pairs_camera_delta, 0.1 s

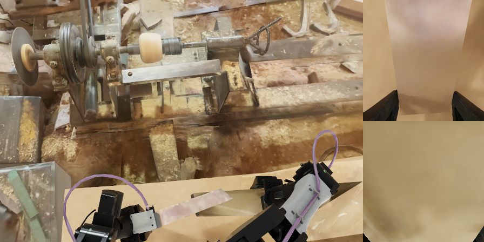R 222 240 876, -43 37 83, 7 92 -37, 75. L -108 311 902, 52 18 83, 27 89 -36, 50. Camera 1011, 0 -36 -93

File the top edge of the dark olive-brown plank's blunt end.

R: position x=+0 y=+0 z=+0 rotation rx=+0.0 ry=+0.0 rz=-0.1 grip=-41 | L: position x=+48 y=-40 z=-33 rotation rx=+1.8 ry=+0.5 rz=-3.9 grip=-4
